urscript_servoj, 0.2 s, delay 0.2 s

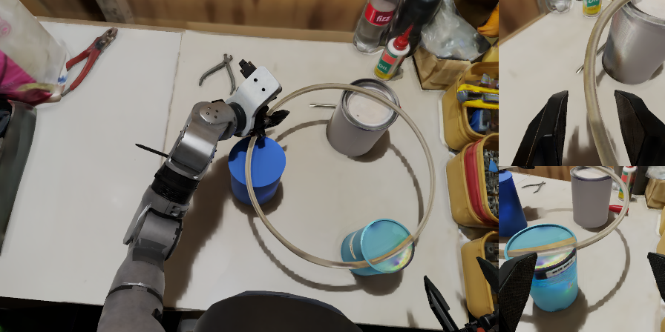R joints 39 -28 -48 -27 42 13 59, 167 -265 173, 86 44 -27, 45 -89 -1, 82. L joints -57 20 -12 14 -9 55 -37, 419 24 143, 58 -61 -54, -71 -70 1, 34. Camera 98 29 732, 32 5 -95, 16 -99 0
servoj([0.6734, -0.4905, -0.8322, -0.4628, 0.7386, 0.2350, 1.0349]) # right
rq_move(0) # right
servoj([-0.9943, 0.3554, -0.2180, 0.2503, -0.1504, 0.9649, -0.6443]) # left
rq_move(150) # left

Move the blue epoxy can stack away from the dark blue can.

servoj([-0.9939, 0.3718, -0.2008, 0.1992, -0.1602, 1.0040, -0.6536]) # left
